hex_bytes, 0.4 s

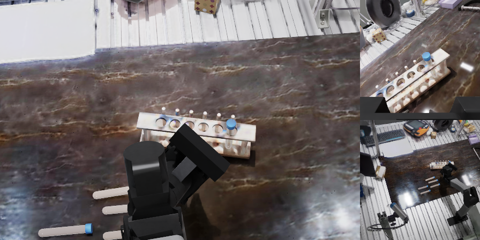R 12 707 319, 43 47 77, 74 29 -60, 33. Camera 805, 0 86 50, 100 0 0

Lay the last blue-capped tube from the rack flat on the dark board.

98F7D3940777ABB7008D8
